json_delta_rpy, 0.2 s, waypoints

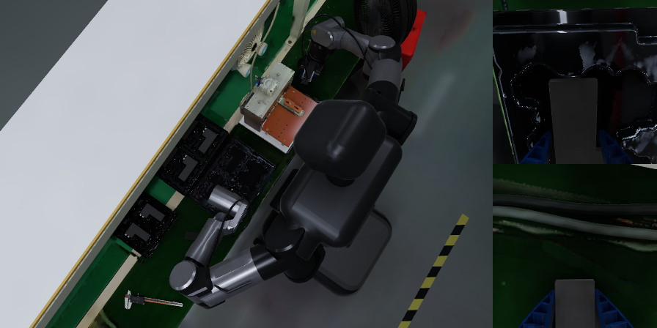R 265 -449 15, -8 31 -95, 97 23 0, 31. L 206 200 94, 0 0 -100, 100 -2 0, 36. Camera 139 212 1341, 9 -14 -99, -82 -57 0

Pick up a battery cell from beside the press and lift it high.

{"right": {"position": {"x": -0.6, "y": 0.9, "z": -1.0}, "rotation": {"roll": 0.1, "pitch": 0.0, "yaw": 0.0}, "grip": 0.20}, "left": {"position": {"x": 1.1, "y": -0.4, "z": 0.5}, "rotation": {"roll": 0.0, "pitch": -0.1, "yaw": 0.0}, "grip": 0.35}}
